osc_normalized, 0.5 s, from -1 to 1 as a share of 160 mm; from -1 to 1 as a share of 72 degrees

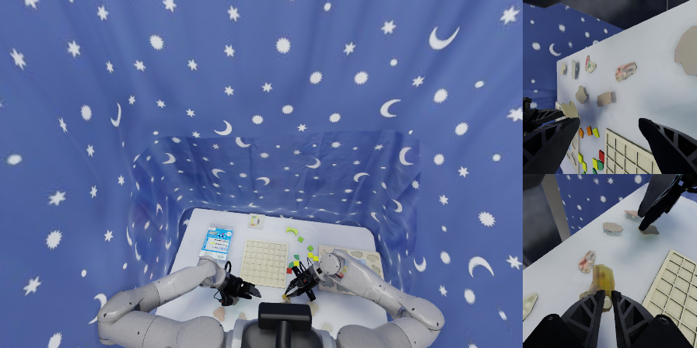R 239 -67 99, -32 64 -70, 84 53 9, 10. L 222 84 105, -16 -75 -64, 5 65 -76, 64. Camera -58 62 1242, 64 2 -77, 5 -100 2

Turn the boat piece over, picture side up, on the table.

[-0.248, -0.171, -0.219, -0.343, -0.248, 0.147, 0.92, -0.289, 0.208, -0.232, 0.402, -0.057, -0.029, -0.42]
